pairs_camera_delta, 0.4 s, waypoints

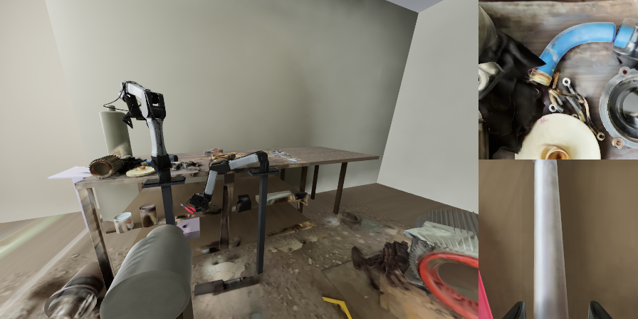R -318 396 1133, -36 40 84, 90 -10 43, 32. L -665 -224 927, -15 74 66, 96 -6 28, 98. Camera 676, 0 -97 -23

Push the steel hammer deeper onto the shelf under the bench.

R: position x=-7 y=-31 z=-12 rotation rx=-2.1 ry=-0.7 rz=+0.7 grip=+1 | L: position x=+0 y=+0 z=+0 rotation rx=+0.1 ry=+0.0 rz=+0.0
